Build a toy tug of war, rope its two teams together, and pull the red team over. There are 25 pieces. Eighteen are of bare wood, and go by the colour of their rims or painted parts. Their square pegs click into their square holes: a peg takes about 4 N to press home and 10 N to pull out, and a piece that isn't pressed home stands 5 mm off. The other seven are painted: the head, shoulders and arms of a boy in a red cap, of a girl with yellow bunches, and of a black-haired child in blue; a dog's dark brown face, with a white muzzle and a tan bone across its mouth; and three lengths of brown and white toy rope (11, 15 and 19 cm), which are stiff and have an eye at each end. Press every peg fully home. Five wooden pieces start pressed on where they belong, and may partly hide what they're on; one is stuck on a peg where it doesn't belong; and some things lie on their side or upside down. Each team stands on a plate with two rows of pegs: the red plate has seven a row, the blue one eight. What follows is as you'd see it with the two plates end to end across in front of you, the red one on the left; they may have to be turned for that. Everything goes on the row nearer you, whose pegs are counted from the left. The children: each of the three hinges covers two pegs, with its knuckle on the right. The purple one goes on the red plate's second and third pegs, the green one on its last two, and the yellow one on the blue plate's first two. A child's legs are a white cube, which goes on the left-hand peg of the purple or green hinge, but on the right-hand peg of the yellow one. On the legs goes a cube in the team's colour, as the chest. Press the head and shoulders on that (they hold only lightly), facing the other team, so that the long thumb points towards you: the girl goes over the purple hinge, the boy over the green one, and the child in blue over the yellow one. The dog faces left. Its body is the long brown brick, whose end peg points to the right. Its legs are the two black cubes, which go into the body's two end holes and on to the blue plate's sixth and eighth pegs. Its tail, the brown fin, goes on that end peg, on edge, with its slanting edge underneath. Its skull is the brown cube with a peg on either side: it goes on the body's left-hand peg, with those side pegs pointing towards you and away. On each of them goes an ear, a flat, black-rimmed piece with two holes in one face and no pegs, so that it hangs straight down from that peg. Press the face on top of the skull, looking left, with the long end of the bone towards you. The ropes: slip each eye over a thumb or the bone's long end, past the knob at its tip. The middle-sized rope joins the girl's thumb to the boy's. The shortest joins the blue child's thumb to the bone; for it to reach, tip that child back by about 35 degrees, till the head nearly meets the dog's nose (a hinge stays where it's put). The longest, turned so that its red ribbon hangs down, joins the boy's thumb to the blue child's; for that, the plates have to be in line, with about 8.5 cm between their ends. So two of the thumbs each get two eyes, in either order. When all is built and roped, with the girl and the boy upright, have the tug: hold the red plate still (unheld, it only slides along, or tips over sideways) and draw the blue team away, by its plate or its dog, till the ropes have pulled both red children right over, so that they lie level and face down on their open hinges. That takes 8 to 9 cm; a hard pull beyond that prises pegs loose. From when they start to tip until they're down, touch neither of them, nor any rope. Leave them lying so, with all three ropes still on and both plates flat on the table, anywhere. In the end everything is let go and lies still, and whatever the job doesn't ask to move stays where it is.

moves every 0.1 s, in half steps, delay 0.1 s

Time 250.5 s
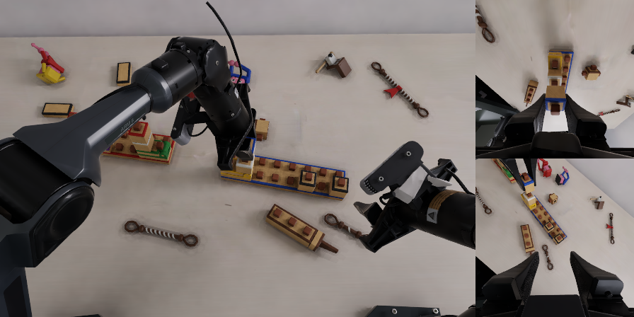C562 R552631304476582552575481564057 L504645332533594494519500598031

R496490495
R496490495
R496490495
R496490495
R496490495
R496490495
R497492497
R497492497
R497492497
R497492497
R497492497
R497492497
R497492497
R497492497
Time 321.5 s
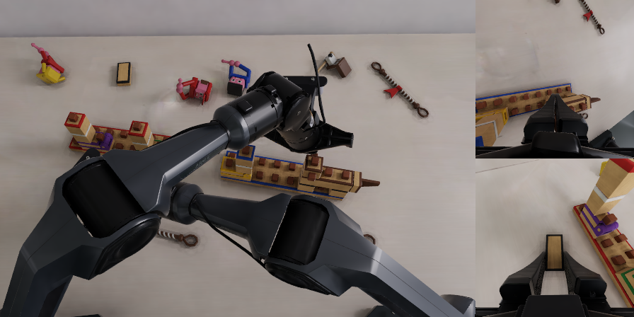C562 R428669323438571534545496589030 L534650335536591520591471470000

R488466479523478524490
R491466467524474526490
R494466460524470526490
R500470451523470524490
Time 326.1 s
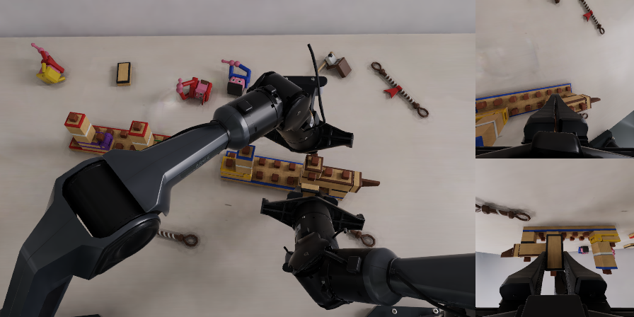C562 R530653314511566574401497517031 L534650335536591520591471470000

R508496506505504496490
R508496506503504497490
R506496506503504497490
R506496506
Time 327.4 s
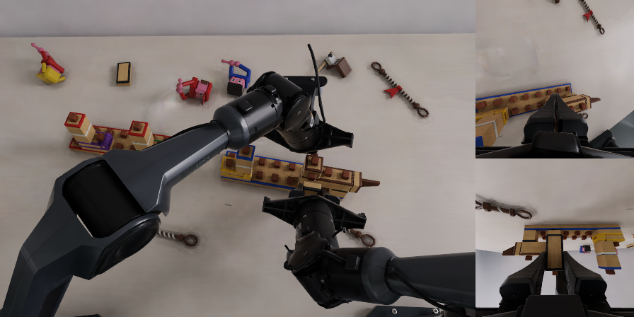C562 R532653314513565575402499518031 L534650335536591520591471470000

hold
R498496501
R498498501
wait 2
R499494504502500499490
R501490508504500499490
R502492512
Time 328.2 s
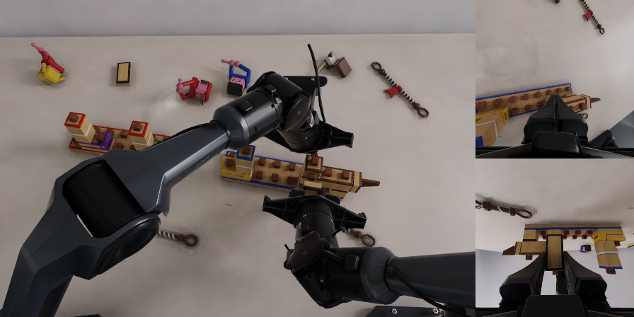C562 R532652315514564575402499519031 L534650335536591520591471470000

R501494515
R499496511
R498498505
hold
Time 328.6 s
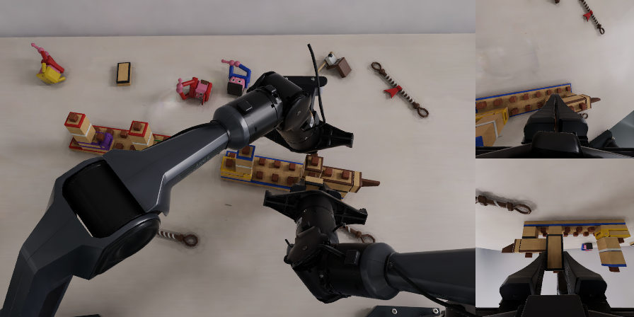C562 R532651317515563576402499520031 L534650335536591520591471470000

hold
hold
R499502503
R500504506500496500490
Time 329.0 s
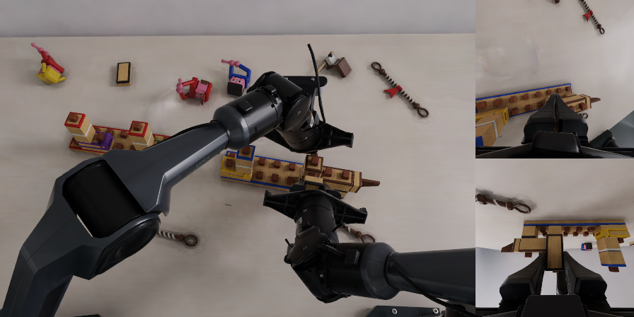C562 R532651317514563576402499519031 L534650335536591520591471470000

R499504509
R499504509
R503504508
R504504505
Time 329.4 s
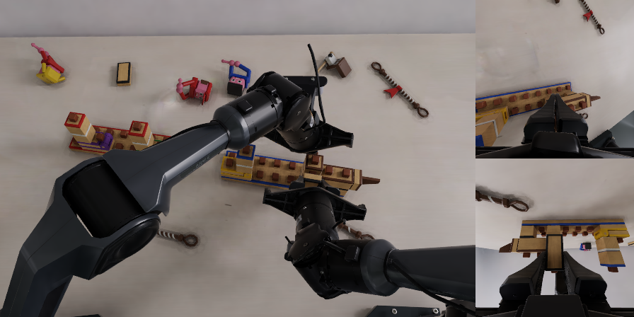C562 R532651318513563576402499518031 L534650335536591520591471470000

R503502503
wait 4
R501500497499498498490
R498498494499494498490
R501502489
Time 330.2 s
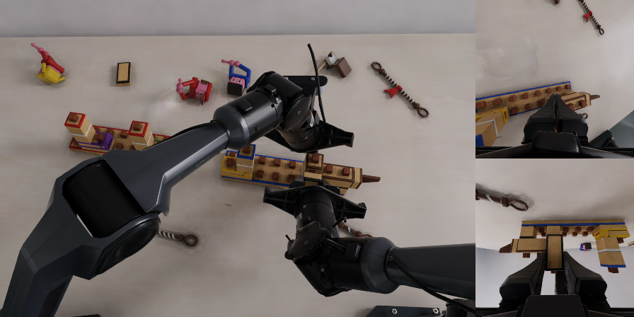C562 R532652319513563576401499517031 L534650335537591521591471469000

R502504482498496501490
R503504484
R500500487
R497500492
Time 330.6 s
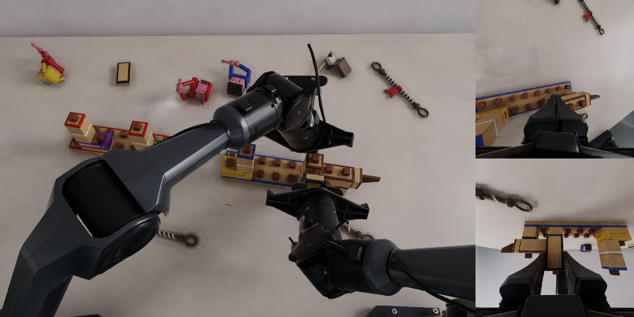C562 R533652318513563576401501516031 L534650335537591521591471469000

R499500496
R500500500
R498498501
R501498504
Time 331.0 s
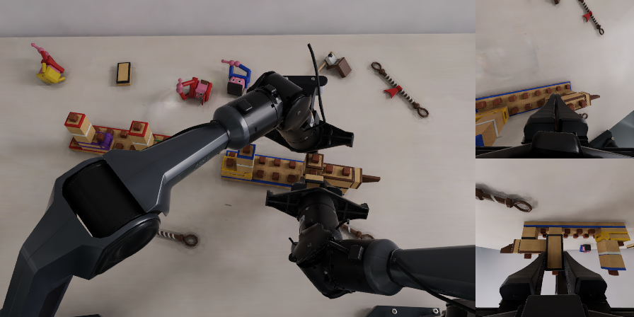C562 R533652318512564576401501515031 L534650335537591521591471469000

R501498504
R501498504
R503496508
R503494509
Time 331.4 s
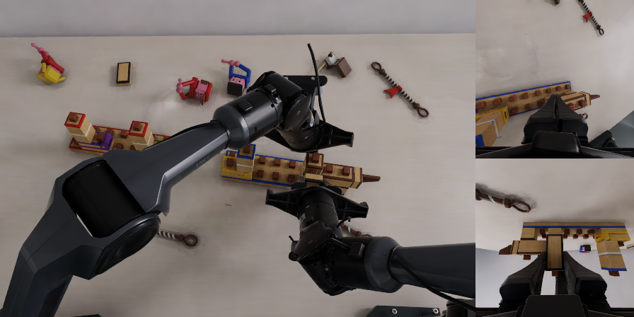C562 R533653319511565576401500515031 L534650336537591521591470470000

R503494509
R503494508 L499502496
R504492505 L499502496
R504492505 L500502494
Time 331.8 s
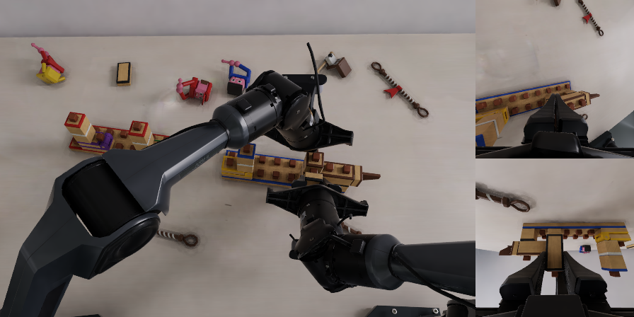C562 R533653320511565575401500515031 L534649336537590521591470470000

R502492506 L500502494
R502492506 L498502494
R504492505 L498502494
R504492505 L500502494
R504492505 L500502494
R504492505 L500502494
R503492503 L500502494
R503492503 L500502494
R503494503 L500502494
R503494503 L498502494
R499496498 L500502494
R497500492503498501490 L500502494
R498494488 L498502494
R499490484 L500502494
R499490484 L500504494
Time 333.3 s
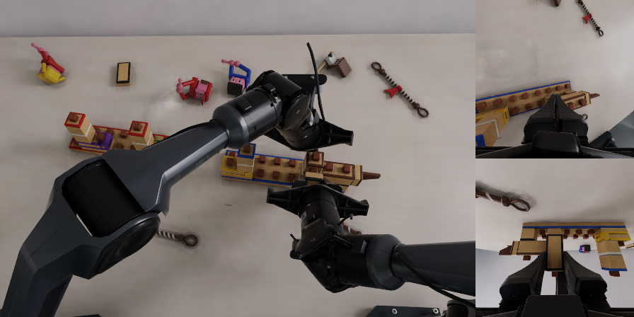C562 R533652319510564576401499514031 L534649336537590521591470470000

R501494485 L498502494
R502498489 L500502494
R502500495 L498502494
R503502497 L498502494
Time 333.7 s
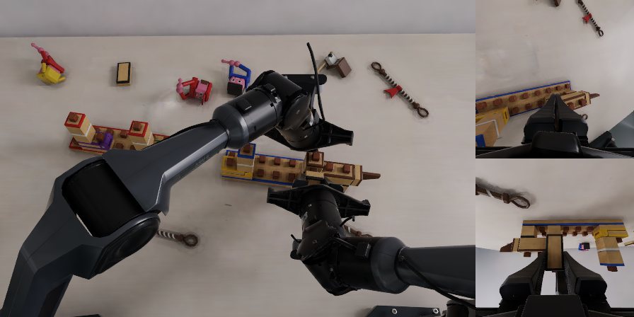C562 R533651319510563577401499514031 L534649336537590521591470470000

R502502499 L500502494
R503502501 L500502494
R501502502 L498502494
R499502504 L500502494
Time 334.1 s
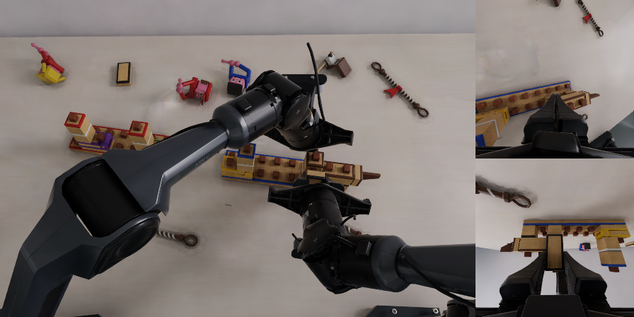C562 R533651320510564576401499514031 L534649336537590521591470470000

R500500506 L500502494
R501498508 L500502494
R503496508 L500502494
R502496506 L500502494
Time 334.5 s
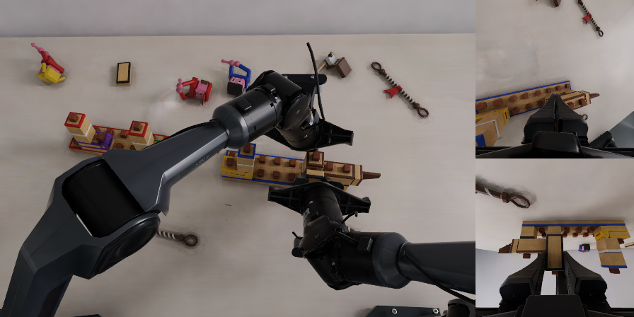C562 R534652320510565576401499513031 L534649336537590521590470469000

R499496503 L499502496
R499496503 L497504497
R499496503 L497504497
R499496503 L497502497
R498496501 L499502496
R498496501 L497502497
R498496501 L497502497
R498496501 L499502496
R498496501 L499504496
R498496501 L497502497
R498496501 L497502497
R498496501 L497502497
R505494509506502498490 L495510480493502505500
R512490517508502497490 L492518465488504508500
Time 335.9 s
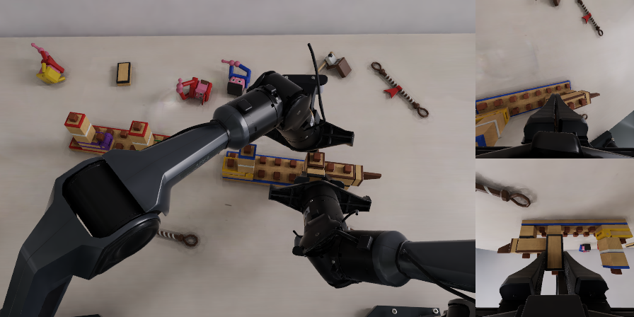C562 R534652321510564576401500513031 L534649336537590521590470469000

R521484524509504495490 L487526445482506515500
R520484521509504495490 L488526447484506514500
R519486517507504495490 L489524449484506514500
R518486515508506497490 L490526453485504512500
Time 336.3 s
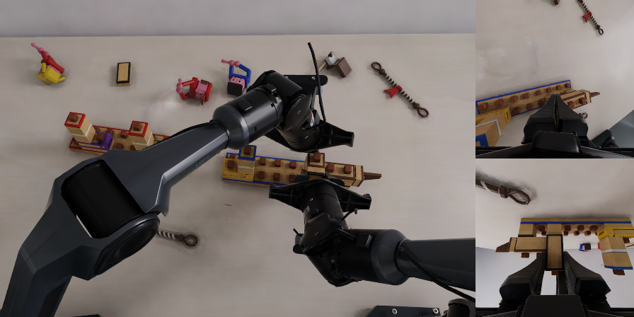C562 R534652322510564576401500513031 L534649335536591521591471469000

R518486515508506497490 L490526453485504512500
R518486515508506497490 L490526453485504512500
R518486515508504497490 L490526453485504512500
R518486515508504497490 L490526453485506512500
R518486515508506497490 L490526453485504512500
R518486515508506497490 L490526453485504512500
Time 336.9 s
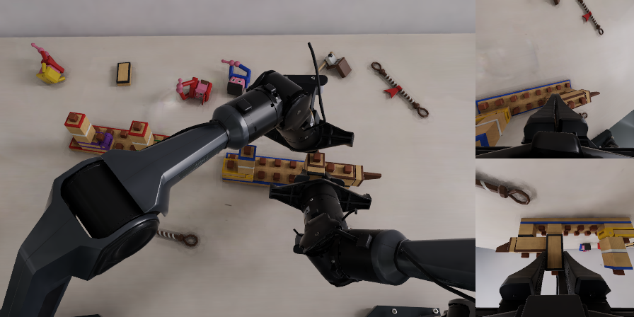C562 R534652322510563577401500513031 L534649335536591521591471469000

R518486515508506497490 L491526455485504512500
R518486515508506497490 L491528455485504512500
R518486515508506497490 L490528453485504512500
R518486515508506497490 L493528454485504512500
R500500500500500500490 L500500500500500500500
hold
L501502496
L501502496
L501504496
L501502496
L501502496
L501502496
L501502496
hold
L500500500
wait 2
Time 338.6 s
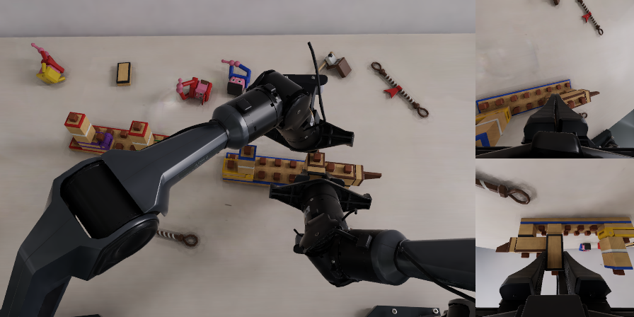C562 R534652322510563577401500513031 L534649335537591521590471469000

hold
hold
hold
hold
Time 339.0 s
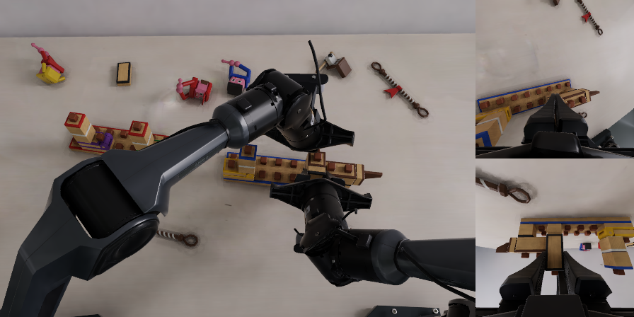C562 R534652322510563577401500513031 L534648335536591521590471469000

hold
hold
hold
R500500500
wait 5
R500500500500500500517
R500500500500500500517
R500500500500500500515
R497508492
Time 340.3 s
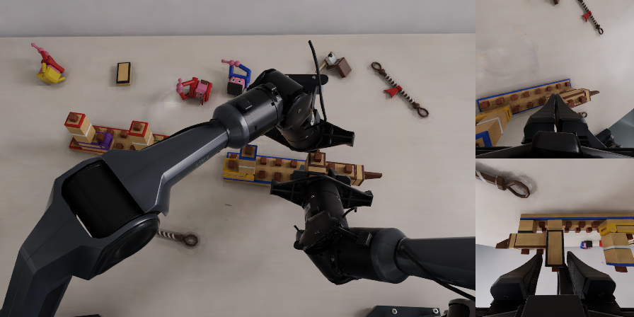C562 R535650324512561579401501514046 L534649335536591520591471469000

R496514489494498502500
R496514489494498502500
R496514489494498502500
R496514489494496502500 L497490497
R494514489494496502500 L494480494499500503500
R498496482494496496500 L494462494
R500480477495494491500 L494444496
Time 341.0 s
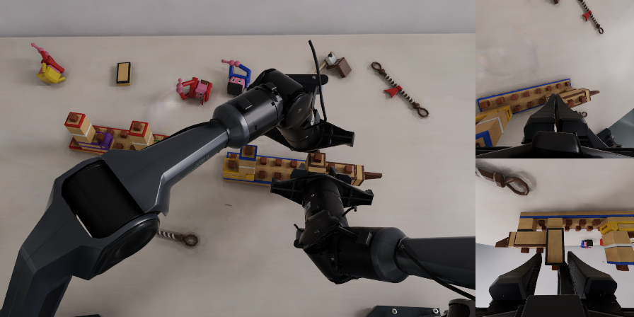C562 R535649324512561579401500514047 L533648334535592518591472469000

R500470468494498496500 L495436516505496496500
R496470463492500503500 L497434539514494491500
R505484452485512518500 L473444575520488491500
R516496444478520529500 L449454602525482492500
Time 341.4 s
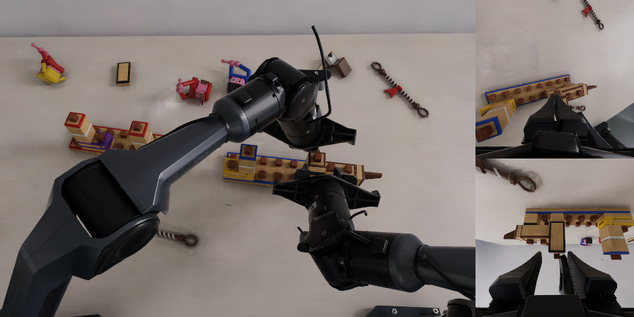C562 R536643319512562577401499516047 L532644334533593517591473469000

R522504435471530538500 L414460631530476494500
R522508429468534543500 L392462645533474497500
R516510429467534545500 L376464644535474498500
R510508431469532545500 L369462641536476500500
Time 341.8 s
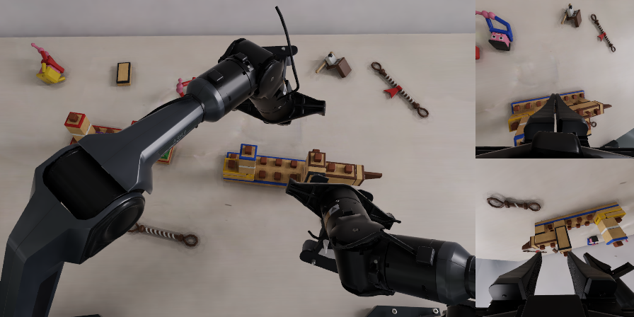C562 R539642310509575566409480536047 L516645353528591530595477479000

R506506439470532542500 L364462632535478503500
R506506445472532541500 L358460623535478505500
R505502452471538546500 L351458613534478505500
R502496457471542550500 L346458606534480507500
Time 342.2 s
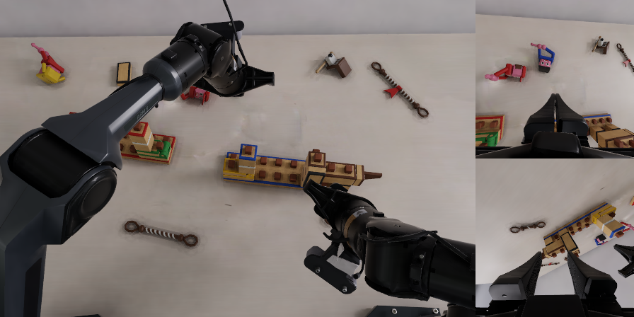C562 R541641302502585553424467556047 L493646370519589542598484490000

R505490473474546553500 L341456597535480509500
R506484485478550554500 L338456590535482509500
R520480514489554548500 L335456578534482512500
R532476538496558544500 L332456571532484512500
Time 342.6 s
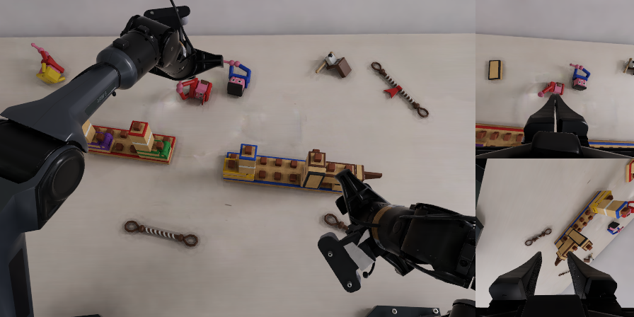C562 R546639299495590543454460579047 L467647382508585553600491500000

R541476551502556537500 L340456557530486513500
R544476555507552532500 L347456548528486514500
R552470552510554535500 L373466542527490510500
R562464551513560538500 L395474538526492508500
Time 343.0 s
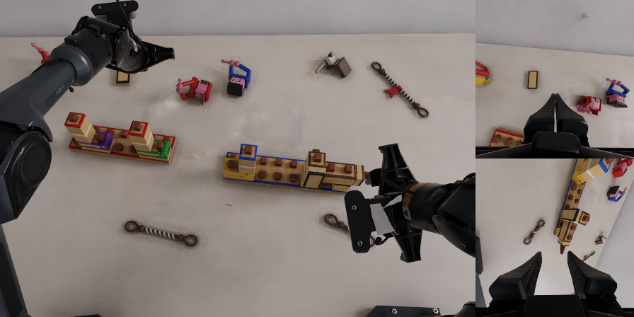C562 R557636307497589545491455589047 L442648388497581558600498508000

R559458543516560541500 L426502536522496503500
R552456535518556540500 L447526537522496501500
R537460527519544536500 L466552529513500502500
R527464522517534530500 L473568520508500504500
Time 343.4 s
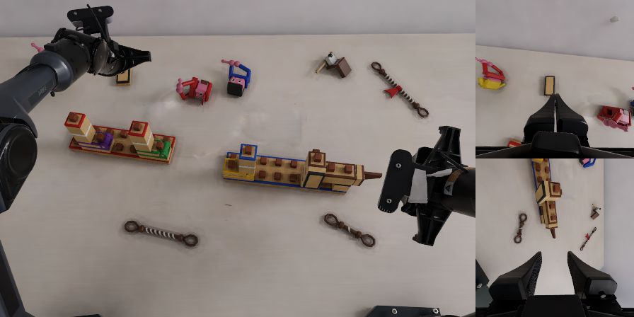C562 R569630311497585552530451582047 L432655391494578562599500510000

R508474518514520521500 L481550524507500502500
R497482516510508511500 L485528535509500501500
R492488513509502507500 L489498536513500500500
R492490513508500506500 L493474534515500499500
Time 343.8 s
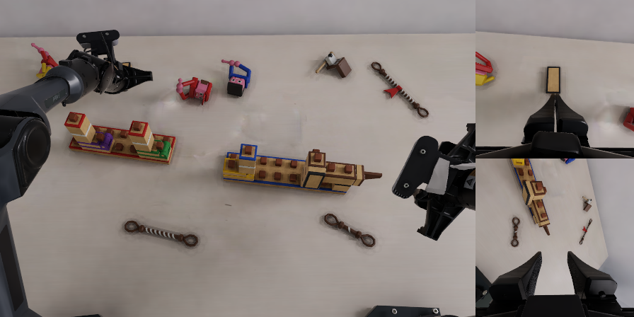C562 R571628312496584554540452578047 L430668390492581558599502510000

R492490513508500506500 L493462530516500499500
R490490514508498506500 L495460529516500497500
R490490514508498506500 L495460527516500497500
R490490514508498506500 L495462527516500499500
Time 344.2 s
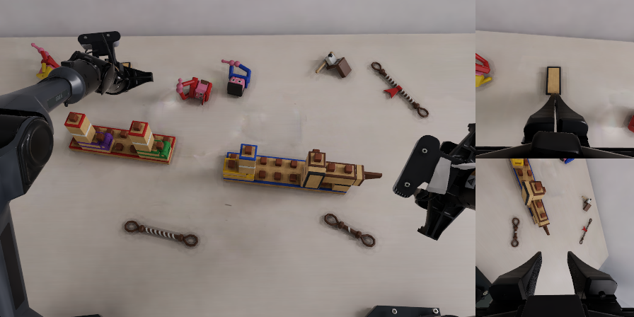C562 R571628312496584554541452578047 L430668391492581559599502510000

R490490514510498503500 L495462527516500499500
R490490514510500503500 L494462525514500497500
R490490514508500504500 L494462525514500497500
R489492512508500504500 L494462525515502499500
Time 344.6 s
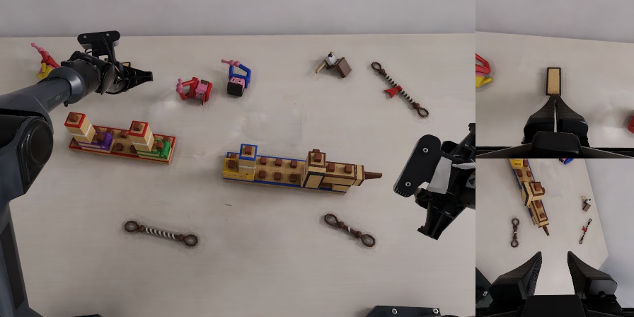C562 R571628312496584555542452577047 L430668391493580559599502510000

R489492512508498504500 L493464523515500499500
R489492512508498504500 L493464523515500499500
R489492512508498504500 L496464525514500497500
R489492512508498504500 L496464525514500497500
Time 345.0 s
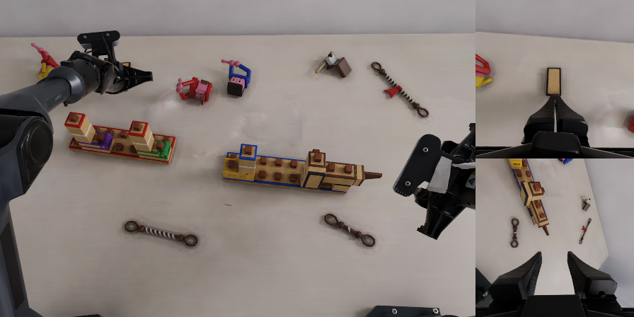C562 R571628312496584555542452577047 L430668391492580559599502510000

R489492512508498504500 L496464525514500497500
R489492512508498504500 L494464525515500499500
R489492512508498504500 L493464523515500499500
R491494510505498502500 L493464523514500497500
R494498506 L496464525514500497500
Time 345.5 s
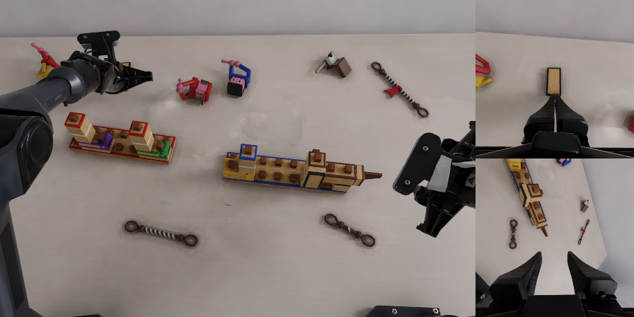C562 R571627313495582557542450576047 L430668391492580559599502510000

R496500501 L496464525514500497500
L496464525515500499500
L496464525515500499500
R500500500 L500500500500500500500
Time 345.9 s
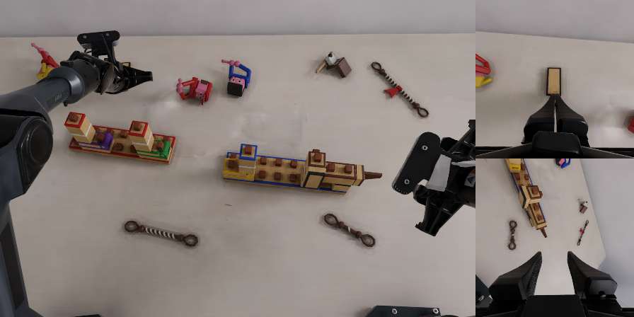C562 R570627313495582557541450576047 L430668391492580559599502510000

hold
L497496503
L496486508
L498478511508500499500
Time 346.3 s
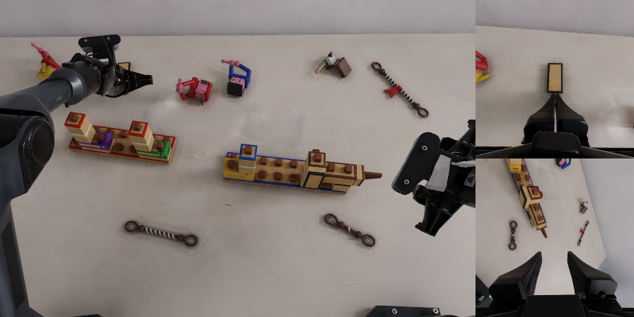C562 R570627313495582557541450576047 L429671390492582557599502511000

L498478511508500499500
L498478513508500499500
L498476513508500499500
L498476513508500499500
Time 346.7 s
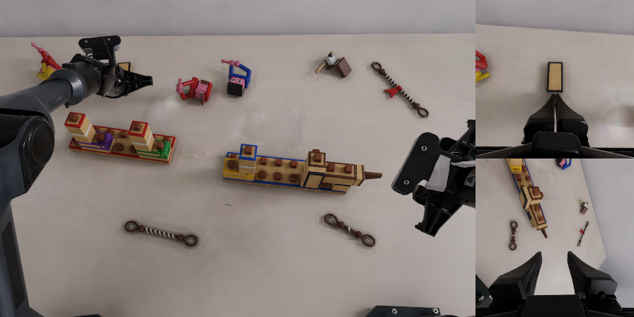C562 R570627313495582557541450576047 L429671390492582556599503511000

L499482511506500500500
L499494504502500499500
L500500500
L501494504
L503486508
L502480512506500500500
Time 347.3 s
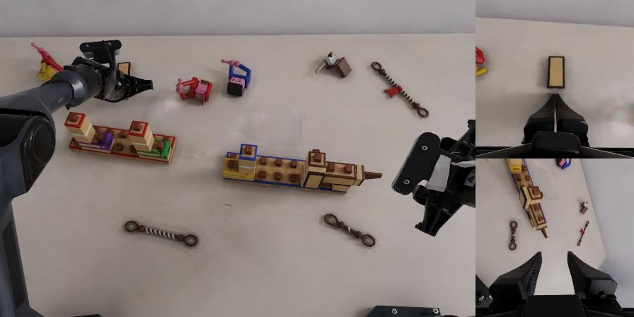C562 R570627313495582557541450576047 L429673388491584554599503511000

L502480512506500500500
L503480514506500500500
L502480512506500500500
L503480514506500500500
L503480514508500499500
L503480514508500499500
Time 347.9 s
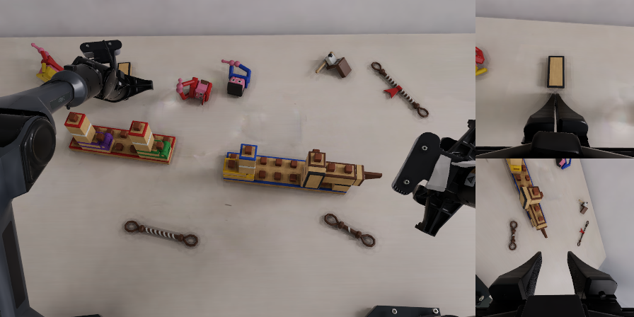C562 R570627313495582557541450576047 L429673388491584554599503511000

L503480514508500499500
L503480514508502499500
L503480514508502499500
L500482513508502499500
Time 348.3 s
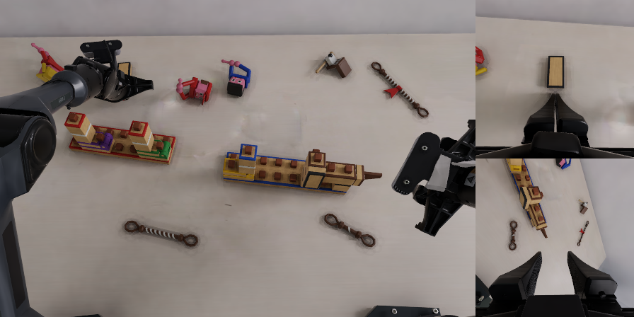C562 R570627313495582557541450576047 L429673388491584554599503511000

L500482513508502499500
L500482513508500499500
L500482513508500499500
L503482514508502497500
L503482514508502497500
L502482512506502500500
L500482513508500499500
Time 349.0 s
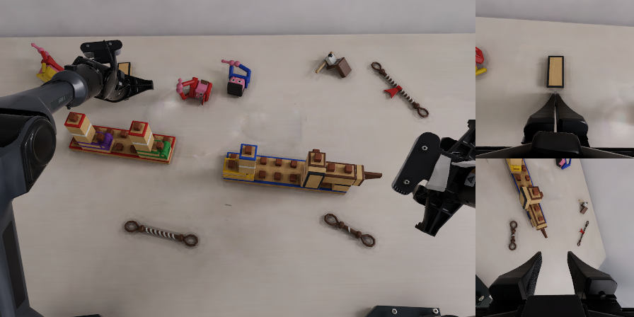C562 R570627313495582557541450576047 L429673388491584554599503511000

L500482513508500499500
L500482513508500497500
L500482513508502499500
L500482513506502500500
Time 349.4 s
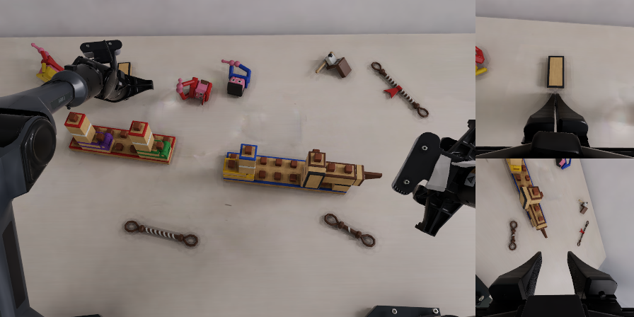C562 R570627313495582557541450576047 L429673388491584554599503511000

L500482513506502500500
L501482515508502499500
L501480515508500499500
L500480513508500499500
L500482513508500497500
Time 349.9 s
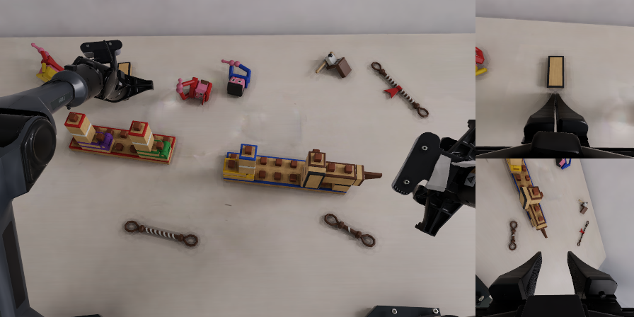C562 R570627313495582557541450576047 L429673388491584554599503511000

L501482515508502497500
L500482513506502500500
L500466513506502500540
L499452511506500500540
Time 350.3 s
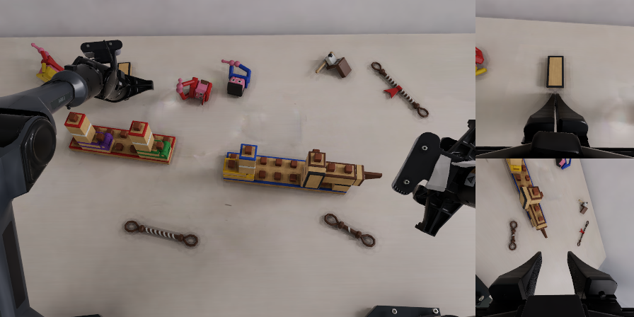C562 R570627313495582557541450576047 L429673388491584554599504511011

L498438526514500497540
L500422542525500493526
L496426550528500495512
L492432549528502497500
